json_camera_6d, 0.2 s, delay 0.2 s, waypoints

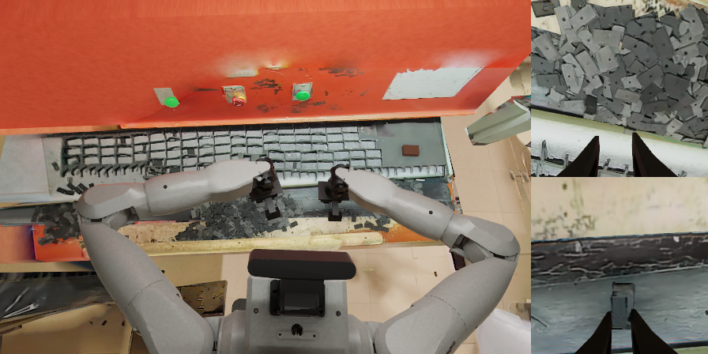R 228 79 1327, -1 37 93, -100 -3 1, 15. L -4 65 1241, 0 37 93, -95 28 -11, 25. Camera 1351, 0 -38 -93
{"right": {"position": [0.228, 0.079, 1.327], "rotation": [-0.029, 0.927, -0.374, -1.000, -0.029, 0.006], "gripper": 0.015}, "left": {"position": [-0.004, 0.065, 1.241], "rotation": [0.306, 0.884, -0.353, -0.952, 0.284, -0.112], "gripper": 0.025}}

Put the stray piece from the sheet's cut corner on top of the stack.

{"right": {"position": [0.225, 0.082, 1.332], "rotation": [-0.037, 0.927, -0.374, -0.999, -0.036, 0.008], "gripper": 0.011}, "left": {"position": [-0.004, 0.064, 1.241], "rotation": [0.304, 0.884, -0.355, -0.953, 0.282, -0.112], "gripper": 0.026}}
